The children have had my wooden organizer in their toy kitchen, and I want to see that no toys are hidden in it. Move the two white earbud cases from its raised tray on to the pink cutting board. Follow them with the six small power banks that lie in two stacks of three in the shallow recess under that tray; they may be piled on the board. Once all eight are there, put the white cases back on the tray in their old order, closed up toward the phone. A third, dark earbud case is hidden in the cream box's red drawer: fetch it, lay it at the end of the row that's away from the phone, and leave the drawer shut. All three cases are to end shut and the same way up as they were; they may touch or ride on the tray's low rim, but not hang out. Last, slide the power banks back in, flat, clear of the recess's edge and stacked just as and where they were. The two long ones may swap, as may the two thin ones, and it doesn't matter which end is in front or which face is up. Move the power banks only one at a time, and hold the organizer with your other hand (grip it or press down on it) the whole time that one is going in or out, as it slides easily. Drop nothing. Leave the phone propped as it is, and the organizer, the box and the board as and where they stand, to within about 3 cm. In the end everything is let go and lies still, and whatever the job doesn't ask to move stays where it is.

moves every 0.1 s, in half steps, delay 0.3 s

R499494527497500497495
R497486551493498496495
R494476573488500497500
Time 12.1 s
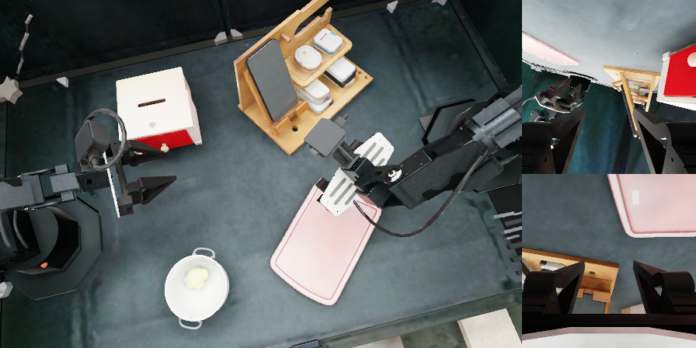C572 R529653299472586542434514426055 L455639298586539534456523587055

R492470579487500501500
R493472566487500503500
R497474567489500503500
R499474570490498506500
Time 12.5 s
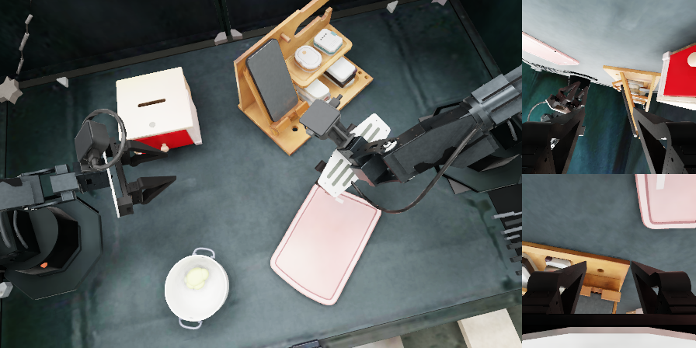C572 R529651308474589538436514424051 L455639298586539534456523587055

R498474564490500506500
R502476566492500508500
R505476569493498511500
R505478563495498511500
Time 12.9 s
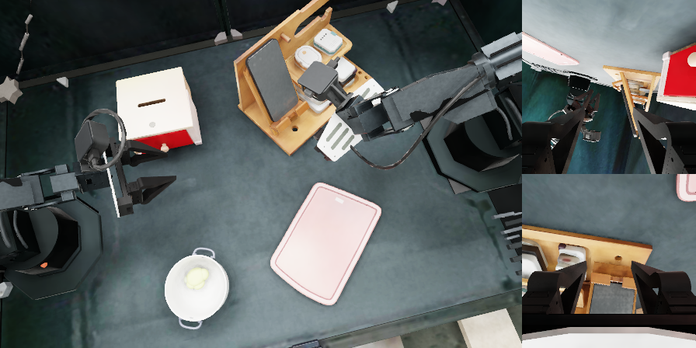C572 R528648320474591532436509423051 L455639298586539534456523587055

R509480568497500512500
R513482569498500514500
R510482565498500514500
R516484566502500515500
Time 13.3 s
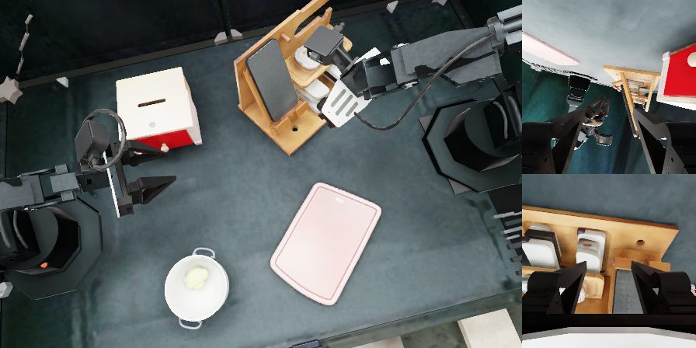C572 R530645333470591529437504423051 L455639298586539534456523587055

R520488569505500514500
R517490562505500514500
R520490561507502512500
R518490550507500512500
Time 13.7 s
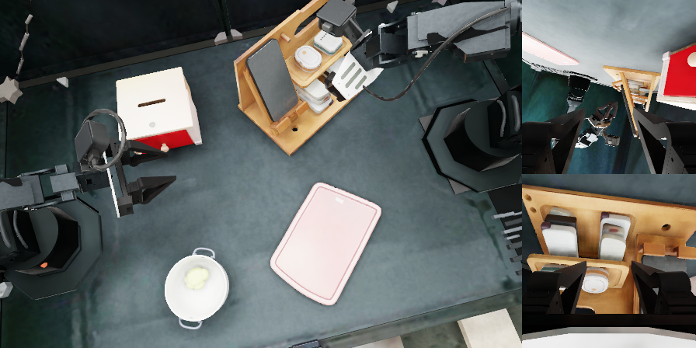C572 R533643345464588530437500422051 L455639298586539534456523587055

R518490544508500510500
R515492537506502510500
R509492529504500507500
R505492522504500507500
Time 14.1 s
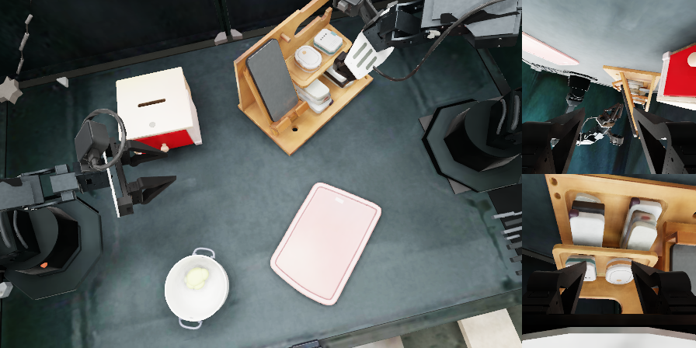C572 R537642355459585534437500423051 L455639298586539534456523587055

R503490519502500507500
R502490517503500505500
R502490515503500505500
R501492513503500505500
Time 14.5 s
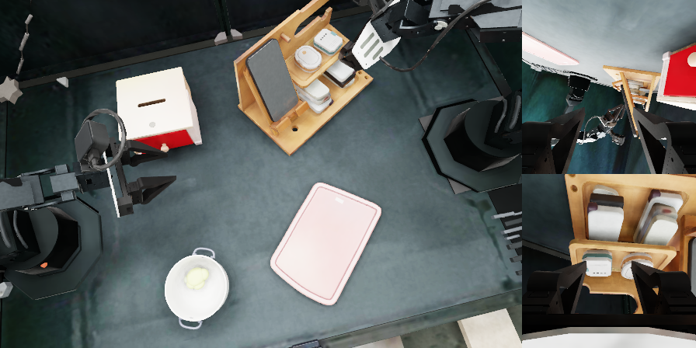C572 R539642360456582536436500423051 L455639298586539534456523587055

R499492512503500505500
R501490513505500505500
R499492510
R497492505
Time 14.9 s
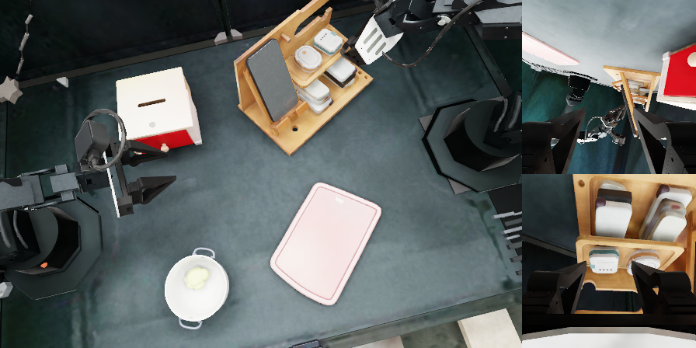C572 R540641363455581537436500423051 L455639298586539534456523587055

R497494503
R496494501
R496494501
R496494501
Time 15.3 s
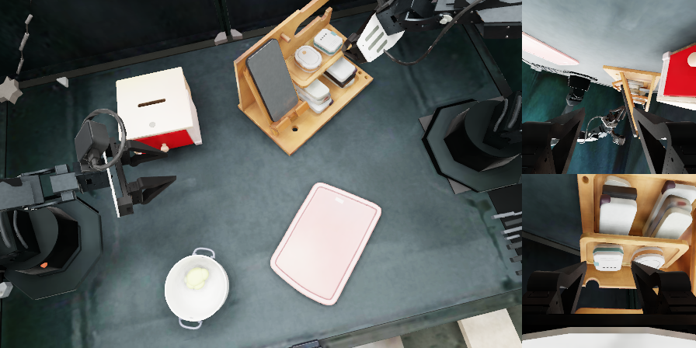C572 R541641364454580539436500423051 L455639298586539534456523587055

R498496501
R498496501
hold
hold
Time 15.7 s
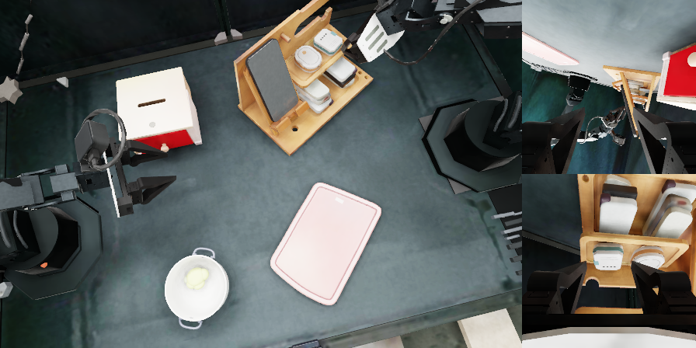C572 R540640364454580539436500423051 L455639298586539534456523587055

R477504517501500504500
R462508529
R459510531501500504500
R469518525
R477524519
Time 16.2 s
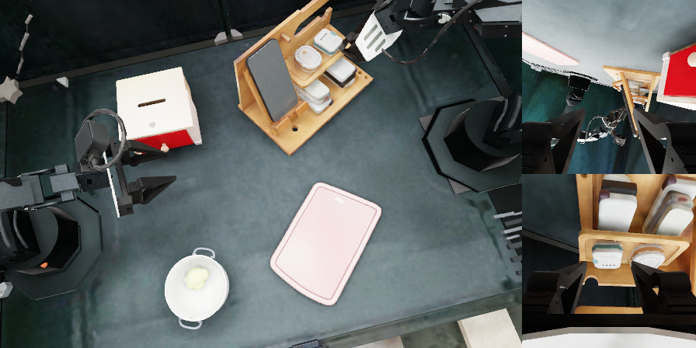C572 R539641365453579539436500423051 L455639298586539534456523587055

R481526516498500500500
R484522513
R489514510
R490510508
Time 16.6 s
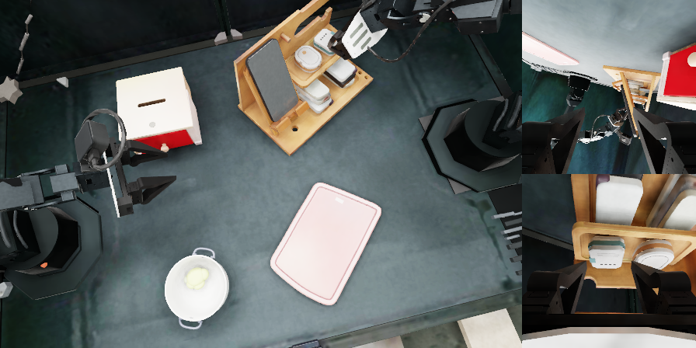C572 R534644369452578539437499423051 L455639298586539534456523587055

R489508510
R487508509
R487508511
R487508509
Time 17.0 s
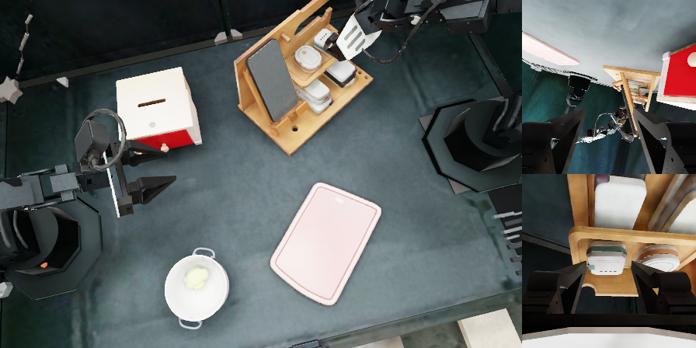C572 R532647370452579538437499423051 L455639298586539534456523587055

R489506510
R492502506
R495500505
R497498503
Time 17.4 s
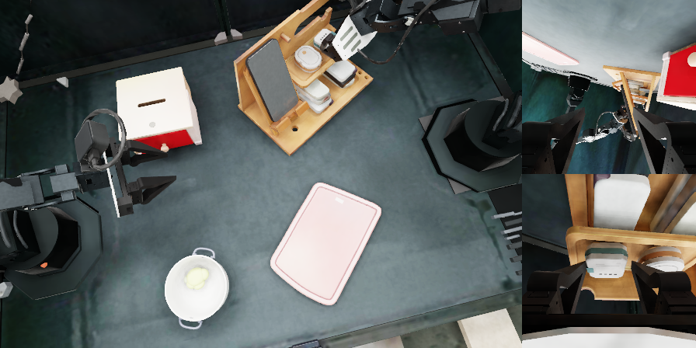C572 R531649372452579538437499422051 L455639298586539534456523587055

R497498503
R495498503
R495498503
hold
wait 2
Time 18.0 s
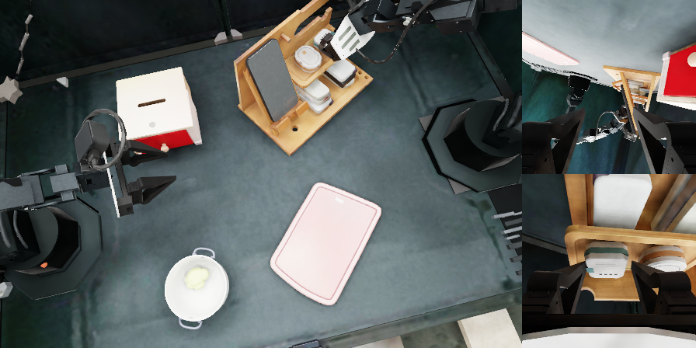C572 R530649372452579538437499423051 L455639298586539534456523587055

R500502500500502500482
R500500500500500500482
R500502498500500500489
R500502498500500500491
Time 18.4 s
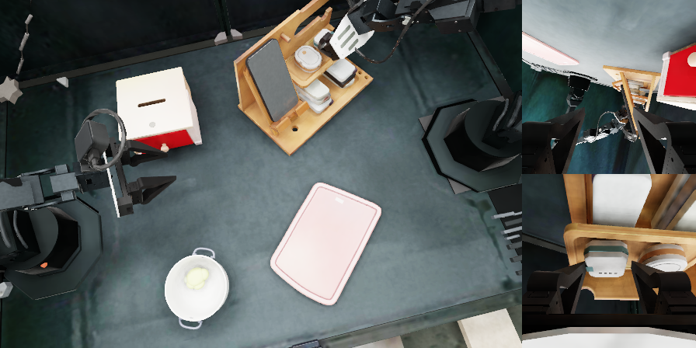C572 R530649372452579539436499423047 L455639298586539534456523587055

R500500498500500500491
R502500499500500500491
hold
hold
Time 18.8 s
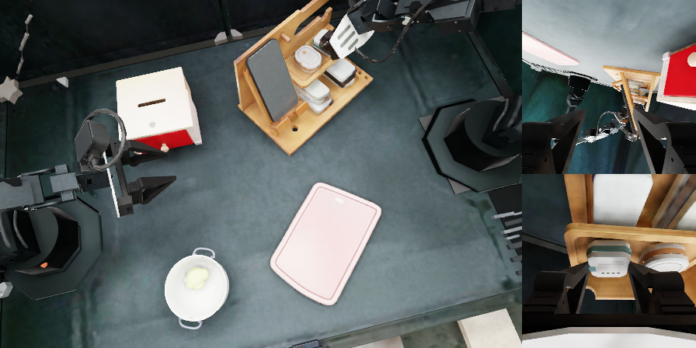C572 R530649373452579539436499423042 L455639298586539534456523587055

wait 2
R505480495
R511458490
R524454469
R536458449502496500490
R537472443
R537486437
